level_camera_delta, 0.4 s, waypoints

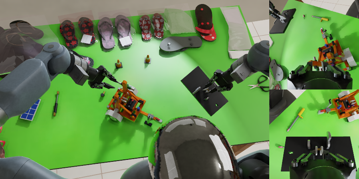R 302 1029 503, -43 90 1, -64 -31 70, 18. L -79 979 504, 60 79 9, -60 53 -60, 25. Camera 1206, 0 90 44, 100 0 0

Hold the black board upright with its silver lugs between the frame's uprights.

R438462461517471497482 L539482504528515495499
